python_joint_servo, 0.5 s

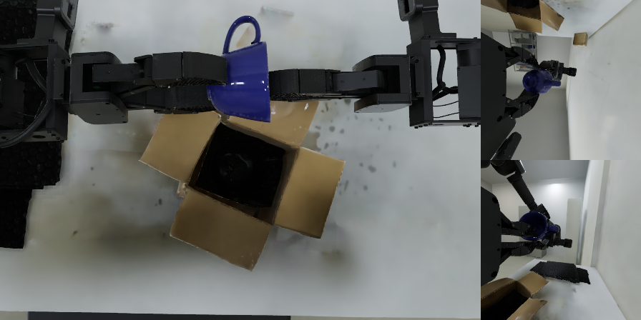R joints -30 -43 54 -87 -105 54 28, 308 18 283, -9 99 -14, 8 -13 -99, 9. L joints -22 46 -54 -75 99 51 -68, 300 72 305, 9 -95 31, 7 32 94, 66. Camera 134 212 925, 13 -25 -96, 5 -96 26
right.servo_j([-0.518, -0.746, 0.939, -1.514, -1.828, 0.948, 0.491])
right.gripper.move(0.009)
left.servo_j([-0.380, 0.799, -0.947, -1.304, 1.734, 0.897, -1.185])
left.gripper.move(0.066)

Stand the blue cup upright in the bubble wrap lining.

right.servo_j([-0.516, -0.747, 0.940, -1.518, -1.829, 0.944, 0.488])
right.gripper.move(0.000)
left.servo_j([-0.379, 0.798, -0.948, -1.306, 1.733, 0.896, -1.182])
left.gripper.move(0.088)
